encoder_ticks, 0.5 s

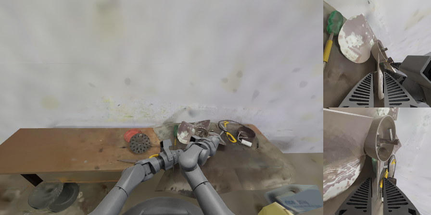R joints -47 7 -20 -82 -103 -61 37, 574 -322 48, 60 -60 -52, 46 -27 85, 29. L joints 45 2 21 -70 -46 26 -26, 535 -170 40, 53 -82 -23, -34 -45 83, 25. Base. Camera 43 25 690, 81 -1 -58, 0 -100 1
1510,2124,1821,1114,873,1349,2470,29,2562,2075,2289,1257,1525,2342,1747,25,0,0,2048

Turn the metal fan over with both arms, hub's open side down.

1509,2124,1823,1114,881,1349,2459,0,2567,2071,2289,1254,1526,2335,1750,0,0,0,2048
